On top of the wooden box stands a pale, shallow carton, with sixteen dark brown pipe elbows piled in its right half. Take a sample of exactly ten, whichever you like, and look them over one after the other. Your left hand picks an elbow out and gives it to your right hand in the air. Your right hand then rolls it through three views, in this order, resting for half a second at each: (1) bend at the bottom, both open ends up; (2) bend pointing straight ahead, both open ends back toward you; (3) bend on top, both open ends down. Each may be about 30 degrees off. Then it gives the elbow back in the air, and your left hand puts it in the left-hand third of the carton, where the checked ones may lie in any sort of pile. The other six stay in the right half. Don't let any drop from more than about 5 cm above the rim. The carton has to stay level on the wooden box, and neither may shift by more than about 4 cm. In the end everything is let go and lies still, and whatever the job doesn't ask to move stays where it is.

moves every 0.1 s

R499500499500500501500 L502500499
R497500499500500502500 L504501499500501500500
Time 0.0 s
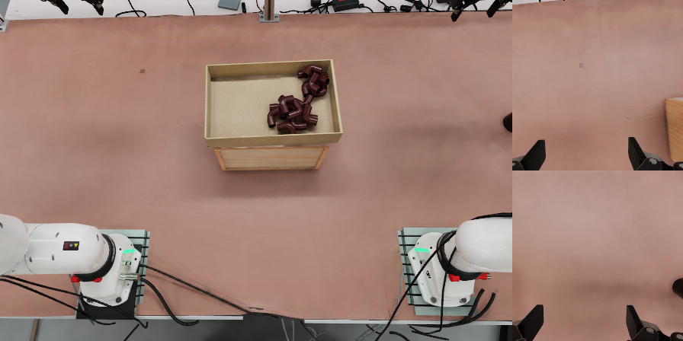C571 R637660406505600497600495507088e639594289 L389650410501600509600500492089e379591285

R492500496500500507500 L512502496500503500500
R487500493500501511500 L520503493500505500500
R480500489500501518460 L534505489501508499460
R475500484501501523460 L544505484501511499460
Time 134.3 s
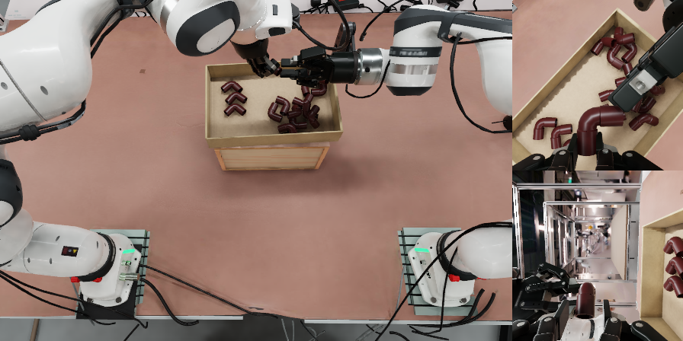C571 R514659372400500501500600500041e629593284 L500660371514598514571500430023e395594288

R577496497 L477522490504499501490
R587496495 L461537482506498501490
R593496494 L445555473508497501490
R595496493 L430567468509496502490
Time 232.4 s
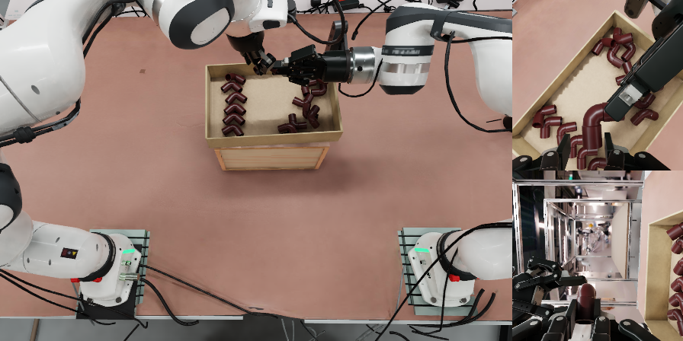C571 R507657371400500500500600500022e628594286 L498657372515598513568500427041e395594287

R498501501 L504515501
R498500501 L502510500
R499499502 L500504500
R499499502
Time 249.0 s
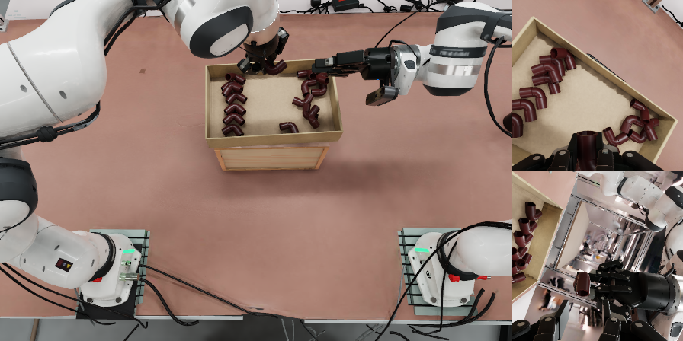C571 R529654369400499498502407463040e634591275 L503659374512597520576478562023e399596289

R455498508 L482491497497484492490
R477500510 L494502493497492495490
R490500510498502500500 L500506491497496496490
R496500508498503500500 L501506493498498496490
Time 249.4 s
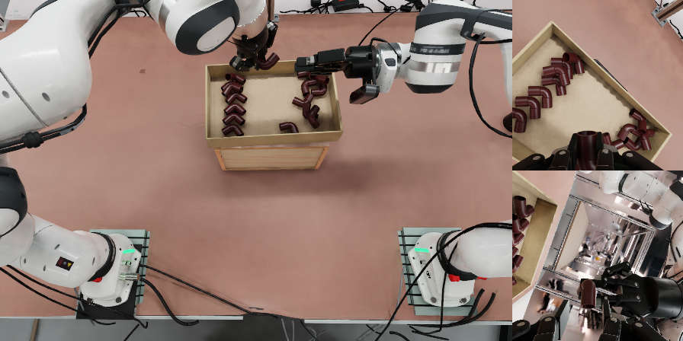C571 R521653370400499497502407464040e632591278 L499657375513597521569476569023e396594286

R498500506 L501504493498499497490
R498499504 L501503494498499497490
R498499503 L500503494498499497490
R498499502 L499502495
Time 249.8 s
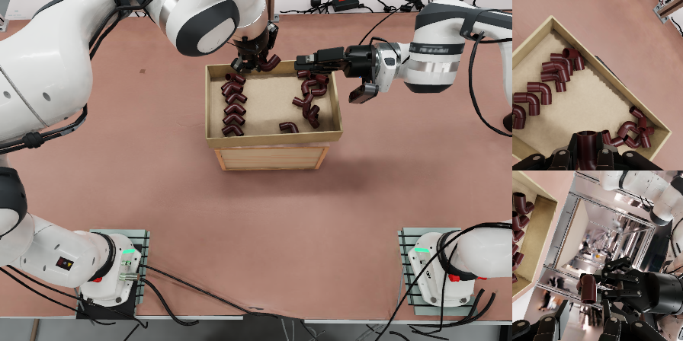C571 R521653372400498499502407465040e632592279 L500657374514597520568476569023e396594286

L498501496
L498500497
L499499498
hold
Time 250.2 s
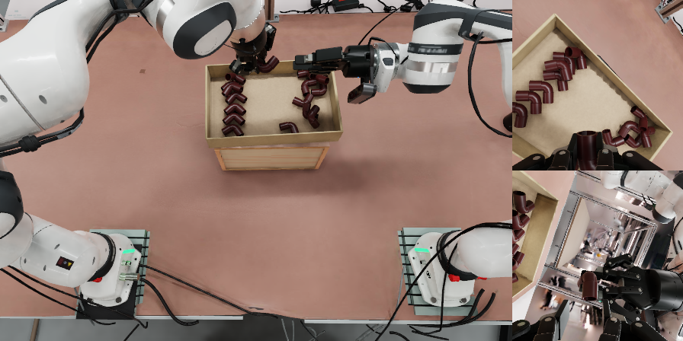C571 R520654372400499500501406465040e631592279 L499658373515597519567476570023e395594284

R502499499
R502499499
R502499499
R502499499
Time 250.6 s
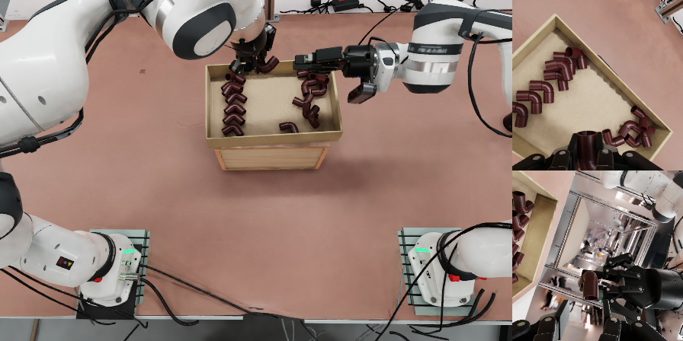C571 R520654372400499500501406465040e631592279 L499658373515597519567476570023e395593284

R502499499
R502499499
R502499499
hold
hold
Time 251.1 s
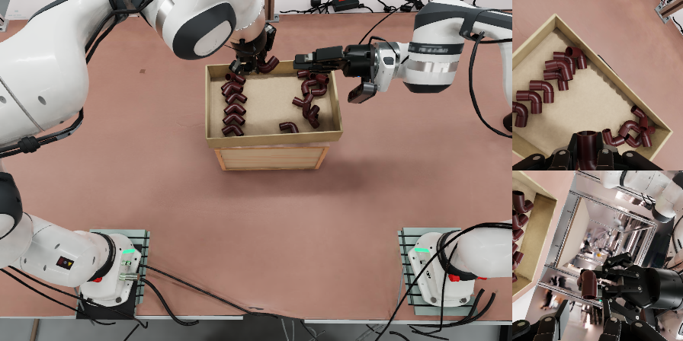C571 R520653372400499500501406465040e631591278 L499658373515597519567475570023e395593284

R501501499
R501502499
R501502499
R498502499
R494501499
R487500498501499501500
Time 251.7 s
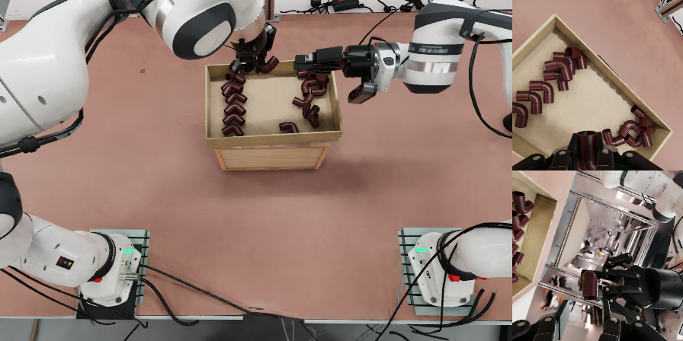C571 R520653372400499500501406465040e631591278 L499658373515597519567476570023e395593284

R480499498
R478499499
R478500502501499502500
R483500504
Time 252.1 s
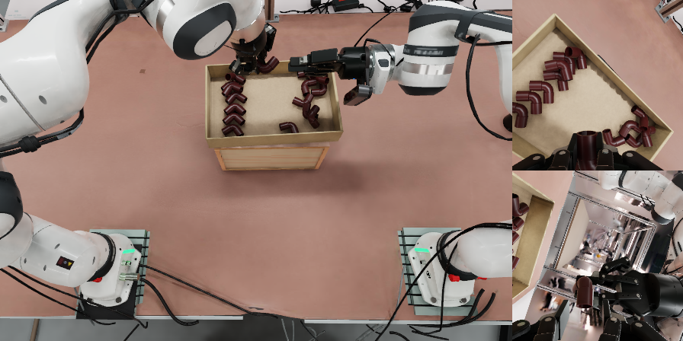C571 R517653370400499499501406466040e631591278 L499658373515597519567476570023e395594284

R487501506
R489503507
R489503507
R489503507
R490504507
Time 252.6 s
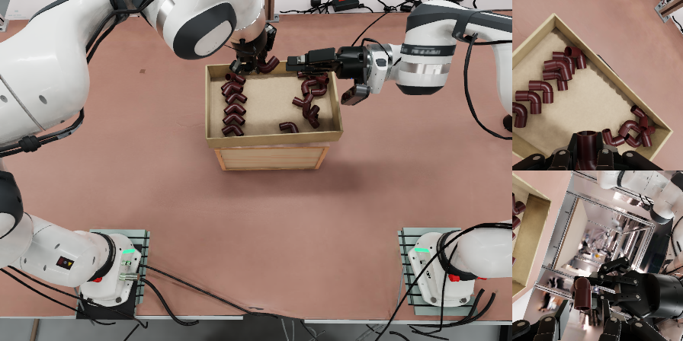C571 R516652370400498499502406466040e631592279 L499658373515597519567476570023e395594284

R490504505
R491502504
R487500501
R482498500
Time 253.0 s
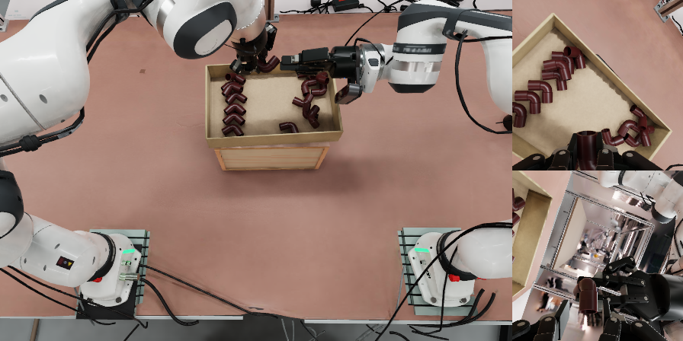C571 R512654372400497499503406465040e629593283 L500658373516597519567475570023e395594285

R483497498
R486497498
R492498498
R498498499
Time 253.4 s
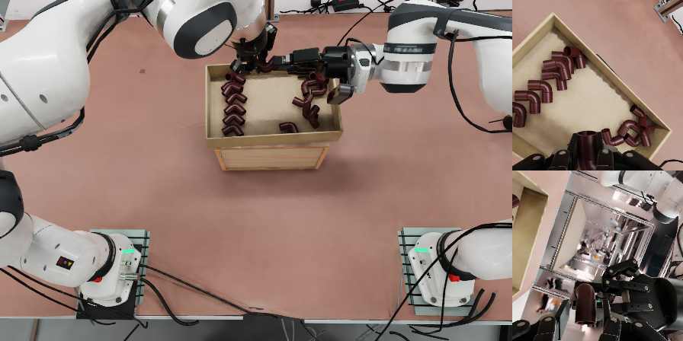C571 R507653371400497498503406465040e628593284 L500658373516597519567475570023e395594285

hold
R502498500
R502498499500500500460
R502498499500500500460
